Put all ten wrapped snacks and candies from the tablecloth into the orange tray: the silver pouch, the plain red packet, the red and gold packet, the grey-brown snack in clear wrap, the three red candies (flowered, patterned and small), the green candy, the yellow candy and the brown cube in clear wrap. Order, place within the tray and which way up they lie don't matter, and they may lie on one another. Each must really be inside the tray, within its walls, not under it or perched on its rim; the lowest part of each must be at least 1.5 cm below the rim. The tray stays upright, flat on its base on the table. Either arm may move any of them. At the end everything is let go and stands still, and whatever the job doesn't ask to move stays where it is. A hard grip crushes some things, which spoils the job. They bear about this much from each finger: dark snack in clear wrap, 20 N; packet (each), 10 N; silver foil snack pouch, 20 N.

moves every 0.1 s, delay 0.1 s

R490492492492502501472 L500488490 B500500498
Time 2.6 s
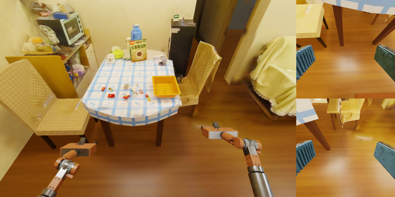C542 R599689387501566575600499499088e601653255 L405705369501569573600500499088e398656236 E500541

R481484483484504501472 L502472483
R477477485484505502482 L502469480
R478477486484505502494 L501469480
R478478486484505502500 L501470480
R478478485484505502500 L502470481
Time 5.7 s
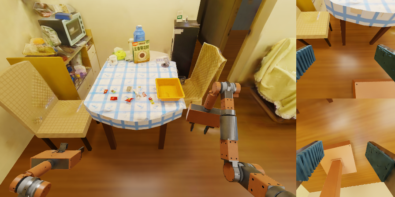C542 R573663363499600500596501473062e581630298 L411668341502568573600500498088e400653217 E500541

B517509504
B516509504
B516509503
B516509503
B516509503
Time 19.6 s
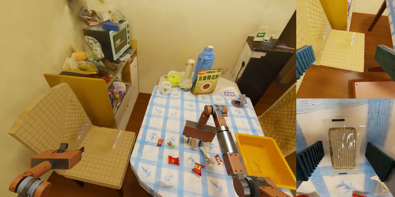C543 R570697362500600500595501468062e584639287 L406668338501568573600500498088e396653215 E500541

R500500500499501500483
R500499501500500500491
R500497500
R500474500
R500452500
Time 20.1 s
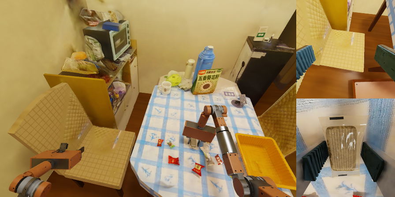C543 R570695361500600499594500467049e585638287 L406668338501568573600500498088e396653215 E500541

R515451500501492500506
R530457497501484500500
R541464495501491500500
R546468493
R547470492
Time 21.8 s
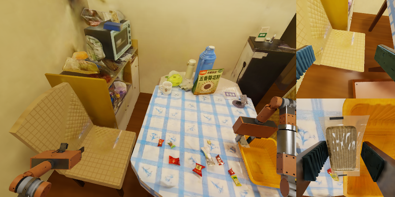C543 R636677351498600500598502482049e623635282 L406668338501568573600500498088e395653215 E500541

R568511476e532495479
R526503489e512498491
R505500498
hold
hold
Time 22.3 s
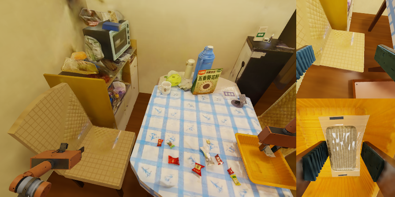C543 R661682342499600500598501480049e635633274 L406668338501568573600500498088e395653215 E500541

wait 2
R499506500500500499500
R499512501
R499513501
R500513500
R500514500
R500514499
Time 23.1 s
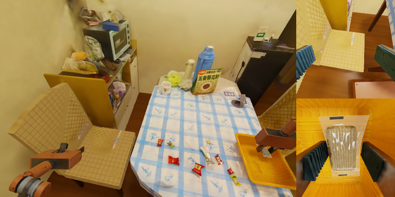C543 R660687344500600501598501481049e634634274 L406668338501568573600500498088e395653215 E500541

R499513499
R499513499
R500513500
R500510500
R500507499
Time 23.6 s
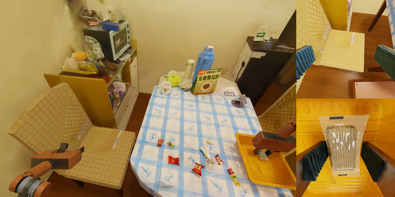C543 R660694344500600501598501481049e633635273 L406668338501568573600500498088e395653215 E500541

R500502499500501499514
R500498500500501499508
R500474500
R500451500
R482456508501508500482
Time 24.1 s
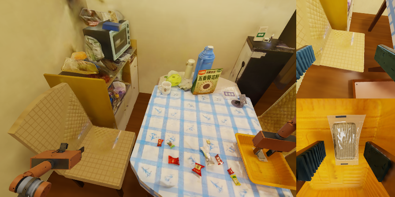C543 R660689343500600500598500480057e632635274 L406668338501568573600500498088e395653215 E500541

R462467514501516500482
R454470516501517500491
R455470516501518500500
R475484509501510500500
R494496504
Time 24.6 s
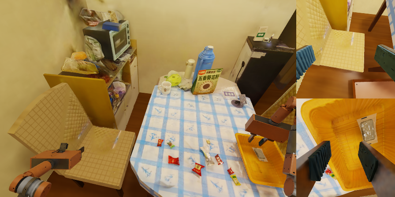C543 R641671349500600500589500454040e623634283 L406668338501568573600500499088e395653215 E500541

hold
hold
hold
R472512511499493501500e485503505
R409536534499478501500e452507514
R360548542500467501500e429508517
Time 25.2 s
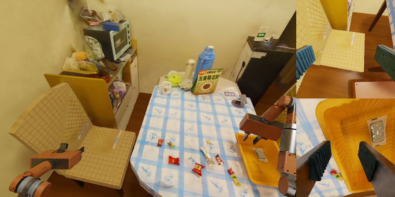C543 R631675353501600500592499461040e618634285 L406668338502568573600500498088e395653215 E500541

R381534527500473501500e441503513
R448512509500489500500e474500506
R491501501
hold
hold
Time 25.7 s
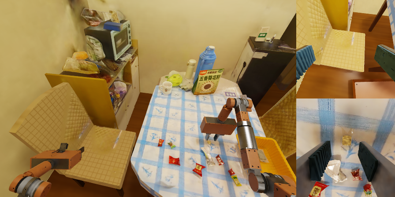C543 R593687363499600500600501491040e598636290 L406668338501568573600500498088e396653215 E500541

hold
R501506500500503501500
R502512501499506501500
R502513501499506500500
R501513500500503500500
R500513499
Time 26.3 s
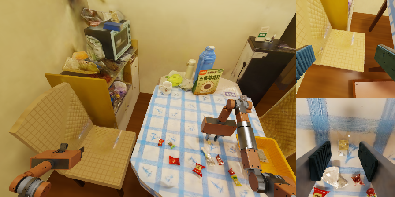C543 R595690364499600500599501483040e598636289 L406668338501568573600500498088e396653215 E500541

R500514499
R500513500
R499509500
R499506499
R500503499500500500474
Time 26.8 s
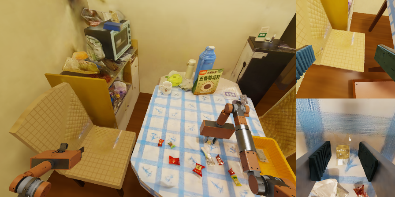C543 R595697364499600500598501483040e598638288 L406668338501568573600500498088e396653215 E500541

R500500500500500500474
R500498500500500500484
R500497500500500500493
R500475501500500500493
R500453501500500500494
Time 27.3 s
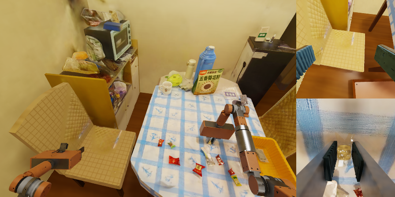C543 R595695363499600500598501483021e598638288 L406668338501568573600500498088e396653215 E500541

R513451494501501500504
R526456485
R535464480
R539469478
R540471476
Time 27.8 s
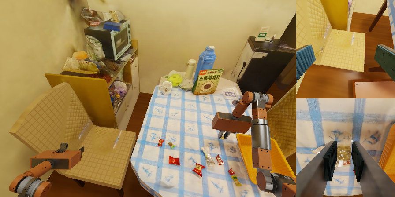C543 R606672356499600500598501482021e606635289 L406668338501568573600500498088e395653215 E500541

R541471476
R524484487
R506496498
hold
hold
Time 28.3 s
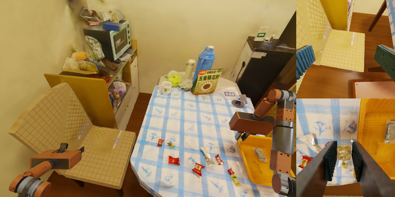C543 R619662348499600500598501481021e616635286 L406668338501568573600500498088e395653215 E500541

hold
R505505499e500502497
R517517494501500501500e501508487
R533531485501500503500e503514476
R548542474e505517466
R558548463e507518460
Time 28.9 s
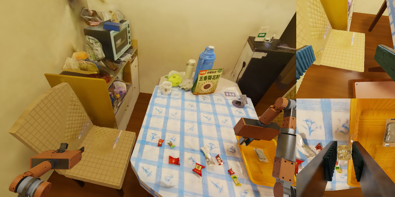C543 R628672345497600502598504483021e616639279 L406668338501568573600500498088e395653215 E500541

R563548454500501500500e507516458
R560543449499502498500e506513460
R548533454498502498500e505509468
R530519470498501499500e504505481
R511507488e501502493
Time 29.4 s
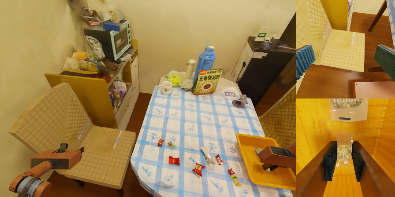C543 R658694322499600500598501480021e619646261 L406668338502568573600500498088e395653215 E500541

R501501498
hold
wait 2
R500503500500499500500
R500506501
R500502500501500500514
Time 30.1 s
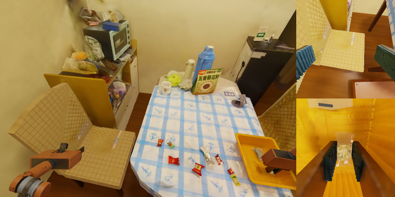C543 R660695320499600500598501480021e620646260 L406668338501568573600500498088e395653215 E500541

R500497500501500500509
R500474500
R500451500
R482455498500492499512
R462467493500483499512
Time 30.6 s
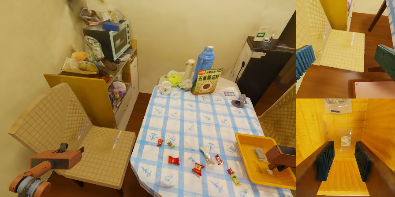C543 R658683320499600501599501483033e622645261 L406668338501568573600500498088e395653215 E500541

R476484495501489499505
R496497499
hold
hold
hold
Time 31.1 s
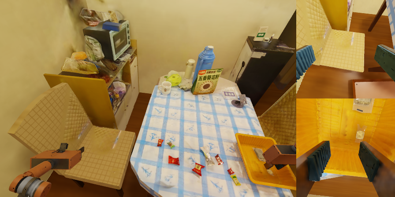C543 R650677318499600501600501497042e619646260 L406668338501568573600500498088e395653215 E500541

R489502499499499500500e494502499
R460506494498497500500e477509492
R429508487499494499500e460516483
R414506481500492500500e451517476
R420502479500492502500e455513478
R446500485501495501500e470507484
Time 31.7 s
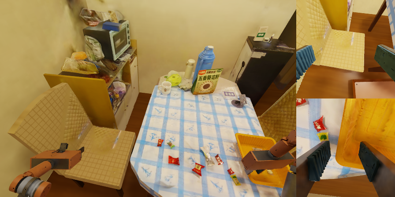C543 R620679312500600500600500505042e605651254 L406668338501568573600500498088e396653215 E500541

R479500494e488503493
R497500499
hold
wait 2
R500506500
R500512501
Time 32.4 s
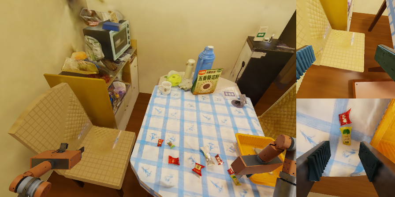C543 R610679310500600501600500508042e598653250 L406668338501568573600500498088e396653215 E500541

R500513501499500501500
R500513500
R500513500
R499514499
R499514499
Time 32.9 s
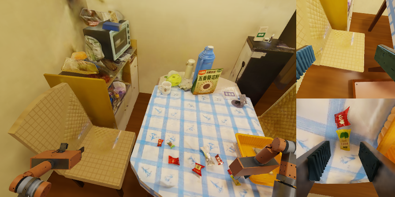C543 R611686310500600500600500508042e597653247 L406668338501568573600500498088e396653215 E500541

R499514499
R500514499
R500514499
R499513499
R499512499
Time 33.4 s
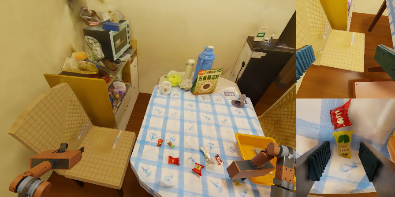C543 R611694310500600500600500508042e596654243 L406668338501568573600500498088e396653215 E500541

R500512499
R500507499500500500477
R500501499500500500477
R500498500500500500486
R500497500500500500493
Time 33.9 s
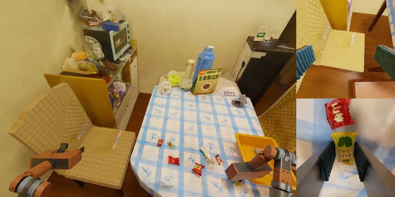C543 R611698310500600500600500508027e595654242 L406668338501568573600500498088e396653215 E500541

R500475501500500500493
R500453501500500500493
R501446503501491500490
R501445503501483500490
R516455518501482499490
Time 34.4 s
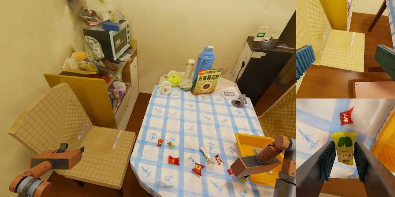C543 R610678309498600499598502517027e600652251 L406668338501568573600500498088e396653215 E500541

R530467533501482499490
R520482521501491499490
R506495506
hold
hold
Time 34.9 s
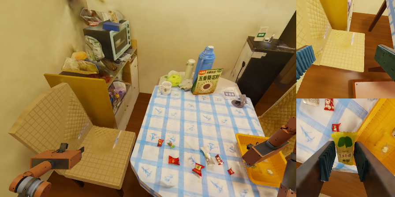C543 R618666318500600501593500536027e612647264 L406668338501568573600500498088e395653215 E500541

hold
R504501505500502501490e499499503
R515506520501509501490e498497510
R529513536502517500490e496494518
R539519544502521501490e494491525
R542525545501523501490e492488530
R540530541500522501490e492486531
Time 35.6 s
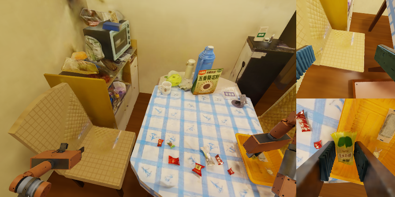C543 R633674333500600503600500509027e610644272 L406668338501568573600500498088e395653215 E500541

R532533534499518501490e492485530
R522531527498514501490e493486526
R512525520498509501490e495488520
R506515511499504500490e497492512
R501505504e499497505
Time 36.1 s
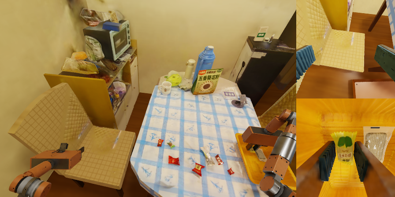C543 R646690349500600501598500482027e607637285 L406668338501568573600500498088e396653215 E500541

hold
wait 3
R499506501
R499512501500500501490
R499513500
R500510500
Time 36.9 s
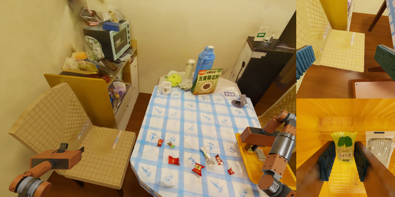C543 R647693350499600501598501482027e606637286 L406668338501568573600500498088e396653215 E500541

R500507500
R500502499499501500514
R500497499499501500509
R500473501
R500451501
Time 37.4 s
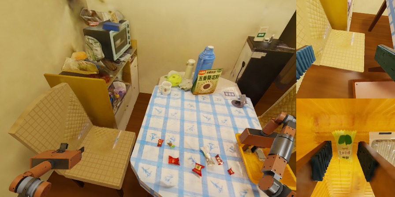C543 R646693349499600500598501481036e606637286 L406668338501568573600500498088e396653215 E500541

R485456490501500499508
R469467477501500500508
R480485485
R497497498
hold
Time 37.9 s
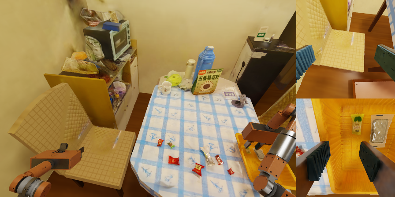C543 R638676344498600500598502480043e602638285 L406668338501568573600500498088e396653215 E500541

hold
R493501495500496499500e499505492
R476502482501486498500e497517473
R455504465501475498500e496526453
R439507450500468499500e497528442
R438507447499468500500e497523444
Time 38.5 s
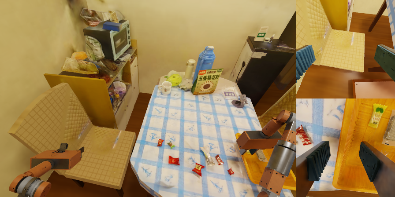C543 R624677333500600502600500508043e601645274 L406668338501568573600500498088e396653215 E500541

R458506461498478500500e498513463
R485503483499492500500e500505485
R498500497
hold
hold
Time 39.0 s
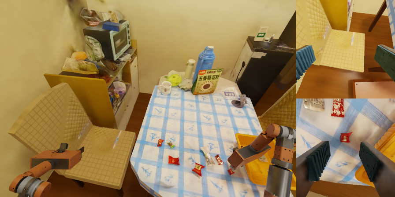C543 R609679320499600500594501534043e600651259 L406668338501568573600500498088e396653215 E500541

hold
R500506500
R500512500
R501514500499501500500
R501514500
R500514499
R499514499
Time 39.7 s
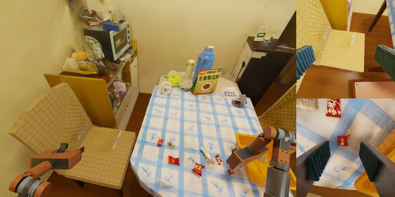C543 R610685321499600500594500534043e600651256 L406668338501568573600500498088e396653215 E500541

R499513499
R500513499
R500514499
R500514499
R500513499
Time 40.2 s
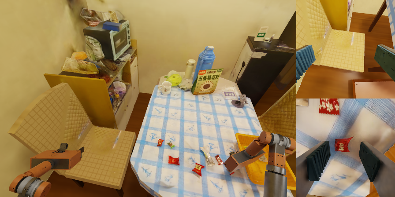C543 R610692321500600500594500533043e598652253 L406668338501568573600500498088e396653215 E500541

R500512500
R499512499
R499507499500500500478
R500501499500500500478
R500498500500500500487
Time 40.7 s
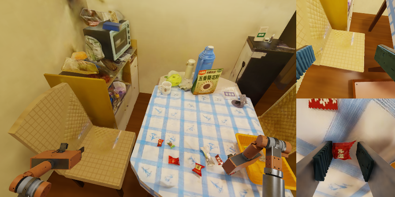C543 R610697321499600500594500533031e598653251 L406668338501568573600500498088e396653215 E500541

R500498500500500500494
R500475500500500500494
R500452500500500500494
R513449502501508500504
R525452499501517500500
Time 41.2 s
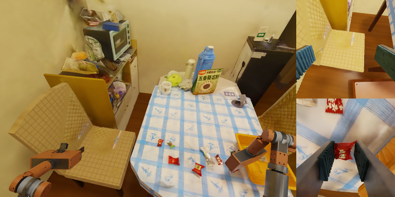C543 R610684320499600499595501531028e600651256 L406668338501568573600500498088e396653215 E500541

R536460496501519499500
R544467495501518499500
R527482497501510500500
R506496501
hold
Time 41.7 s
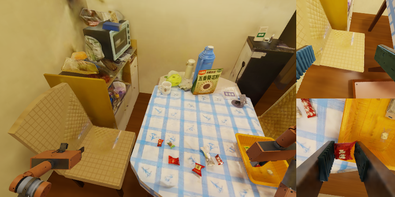C543 R626668318500600501600500505028e609647265 L406668338501568573600500498088e395653215 E500541

hold
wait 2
R510506500500502500500e503500498
R533522499499507500500e509501490
R557539494499512501500e515502482
R569547485500515500500e518502477
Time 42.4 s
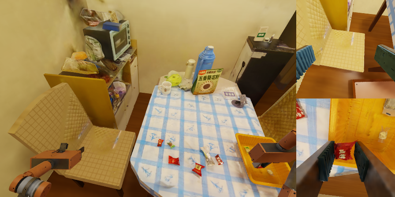C543 R635675318499600501600501498028e610648262 L406668338501568573600500498088e395653215 E500541

R563544479499514500500e517501478
R541529482499509500500e512500486
R516510492500503500500e504500494
R503501498
hold
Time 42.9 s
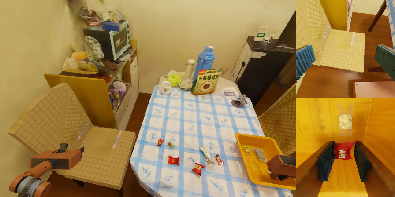C543 R658690311500600500598500481028e616648254 L406668338501568573600500498088e395653215 E500541

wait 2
R499506501
R499512501
R499514500
R499511500
R499507500
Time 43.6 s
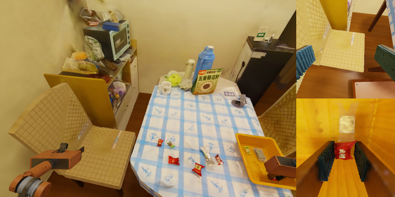C543 R657694312500600501598501481028e615649254 L406668338501568573600500498088e395653215 E500541

R500501500499500500514
R500497500499500500509
R500474499
R500451500
R484456510501501499504
